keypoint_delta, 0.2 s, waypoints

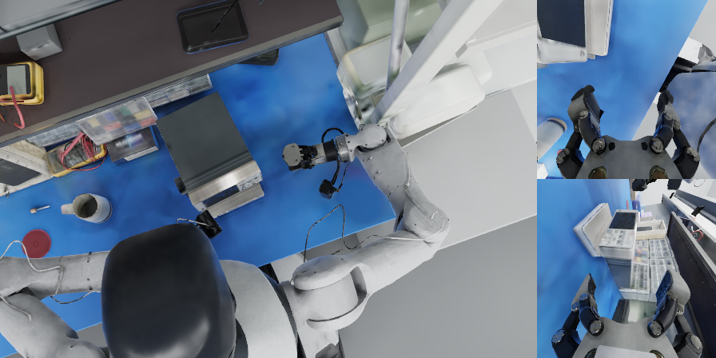R 39 1260 256, -96 17 -23, -19 -98 8, 108. L -201 1280 27, 27 94 22, 63 0 -78, 99. Camera 1394, -1 99 16, 100 1 0

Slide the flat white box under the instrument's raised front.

done
